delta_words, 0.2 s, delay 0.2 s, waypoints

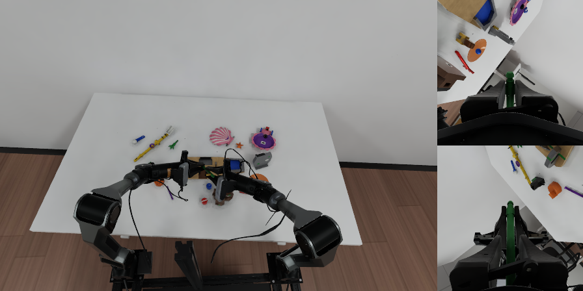R -16 821 446, -84 27 47, -8 79 -61, 22. L -49 847 484, 89 32 32, 7 -80 59, 12. Camera 1053, 2 82 57, 100 -3 0

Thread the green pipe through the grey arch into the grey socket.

R right 30 up 7 near 13 tipaway 1 open 1 L left 8 down 12 near 1 tipnear 3 ccw 9 close 7
